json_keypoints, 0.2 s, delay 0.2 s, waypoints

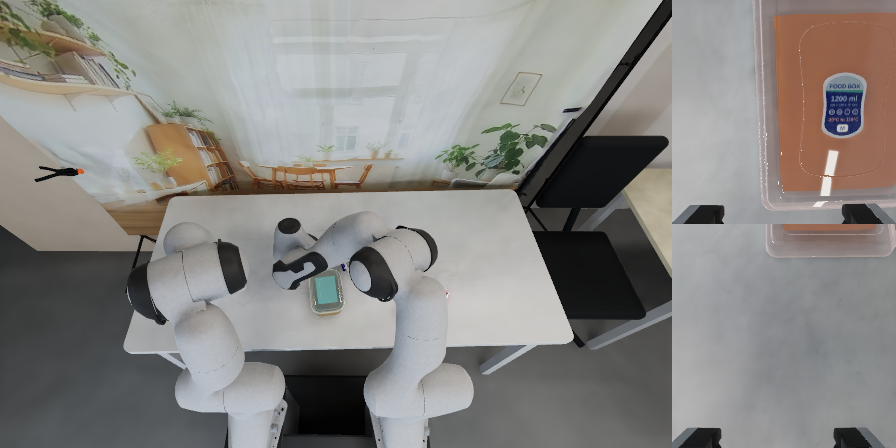R 441 173 99, -2 19 -98, 98 18 2, 53. L 405 392 95, 6 -17 -98, 98 19 2, 55. Camera -148 -40 1255, 57 2 -82, 2 -100 -1
{"right": {"points": [443.5, 151.1, 217.3, 405.5, 166.9, 98.8, 477.3, 179.8, 99.9]}, "left": {"points": [398.6, 413.0, 213.2, 441.9, 399.5, 96.0, 368.7, 385.1, 94.4]}}

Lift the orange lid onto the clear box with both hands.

{"right": {"points": [459.4, 195.1, 213.9, 417.5, 209.7, 95.9, 494.1, 222.2, 95.7]}, "left": {"points": [406.0, 473.5, 211.7, 446.7, 458.6, 93.6, 372.3, 446.1, 93.7]}}
